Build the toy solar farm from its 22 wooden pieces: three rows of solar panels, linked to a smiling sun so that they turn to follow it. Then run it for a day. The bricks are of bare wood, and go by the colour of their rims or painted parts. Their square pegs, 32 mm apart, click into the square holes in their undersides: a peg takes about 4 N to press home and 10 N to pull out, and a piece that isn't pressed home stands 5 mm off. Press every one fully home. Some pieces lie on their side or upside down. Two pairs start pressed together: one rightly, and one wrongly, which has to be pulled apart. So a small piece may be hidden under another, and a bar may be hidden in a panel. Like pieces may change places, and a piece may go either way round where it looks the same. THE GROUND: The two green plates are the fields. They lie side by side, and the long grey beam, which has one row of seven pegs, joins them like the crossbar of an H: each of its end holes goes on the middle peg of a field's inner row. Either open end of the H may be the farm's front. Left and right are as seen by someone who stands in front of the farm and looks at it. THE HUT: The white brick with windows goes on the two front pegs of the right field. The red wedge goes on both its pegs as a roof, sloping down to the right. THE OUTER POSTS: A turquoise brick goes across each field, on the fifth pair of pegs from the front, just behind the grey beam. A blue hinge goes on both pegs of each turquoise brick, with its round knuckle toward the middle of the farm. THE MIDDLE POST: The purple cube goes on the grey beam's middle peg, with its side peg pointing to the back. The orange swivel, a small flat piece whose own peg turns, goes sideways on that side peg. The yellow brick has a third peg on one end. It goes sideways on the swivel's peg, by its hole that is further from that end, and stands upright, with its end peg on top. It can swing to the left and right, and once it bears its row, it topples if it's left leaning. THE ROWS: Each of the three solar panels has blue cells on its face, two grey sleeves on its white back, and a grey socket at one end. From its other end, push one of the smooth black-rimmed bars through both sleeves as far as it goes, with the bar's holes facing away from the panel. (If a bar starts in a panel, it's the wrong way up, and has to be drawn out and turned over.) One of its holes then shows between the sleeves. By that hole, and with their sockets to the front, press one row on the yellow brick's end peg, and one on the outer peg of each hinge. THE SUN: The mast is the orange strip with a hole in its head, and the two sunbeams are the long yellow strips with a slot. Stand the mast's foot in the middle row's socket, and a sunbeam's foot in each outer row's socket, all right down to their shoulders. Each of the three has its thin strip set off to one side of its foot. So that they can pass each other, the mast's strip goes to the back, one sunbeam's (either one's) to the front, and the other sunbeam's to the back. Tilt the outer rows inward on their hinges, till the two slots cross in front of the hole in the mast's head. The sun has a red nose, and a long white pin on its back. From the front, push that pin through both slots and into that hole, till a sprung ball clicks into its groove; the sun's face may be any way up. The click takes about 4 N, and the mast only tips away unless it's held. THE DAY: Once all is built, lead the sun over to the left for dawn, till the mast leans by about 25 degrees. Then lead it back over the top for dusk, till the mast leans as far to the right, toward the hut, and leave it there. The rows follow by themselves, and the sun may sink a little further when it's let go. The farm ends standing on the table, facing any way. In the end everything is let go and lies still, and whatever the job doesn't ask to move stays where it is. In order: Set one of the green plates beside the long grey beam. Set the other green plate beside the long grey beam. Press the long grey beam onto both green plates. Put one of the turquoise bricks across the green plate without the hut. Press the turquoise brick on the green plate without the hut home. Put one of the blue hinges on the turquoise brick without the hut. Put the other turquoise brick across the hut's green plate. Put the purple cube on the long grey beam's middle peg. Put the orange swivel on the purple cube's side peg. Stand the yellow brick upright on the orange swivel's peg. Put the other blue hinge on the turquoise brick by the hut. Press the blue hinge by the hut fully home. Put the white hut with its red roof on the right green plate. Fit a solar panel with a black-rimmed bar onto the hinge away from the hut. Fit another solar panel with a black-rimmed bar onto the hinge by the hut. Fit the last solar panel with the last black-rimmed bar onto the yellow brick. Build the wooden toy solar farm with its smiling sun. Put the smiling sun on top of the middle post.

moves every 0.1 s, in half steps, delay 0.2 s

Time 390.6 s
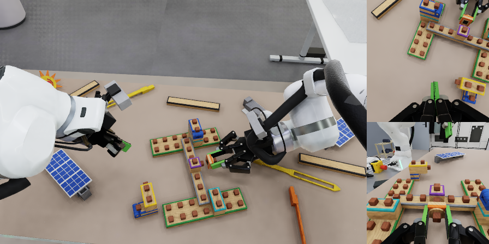C551 R520672356405523479478499598031e588567289 L466650352547585522558489419000e381552244

L562528496511524487500
L562528498513522487500
L564528495513522487500
L536516498507512491500
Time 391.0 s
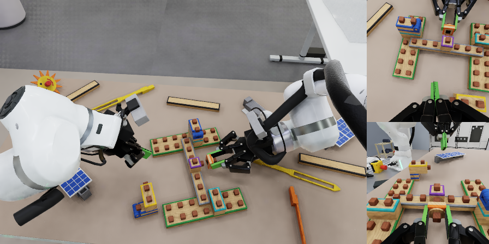C551 R520672356405523479478499598031e588567289 L479656350558579520541492409000e383551257

L528512503507510493500
L530514499509514493500
L542522496507514491500
L524514504504508496500
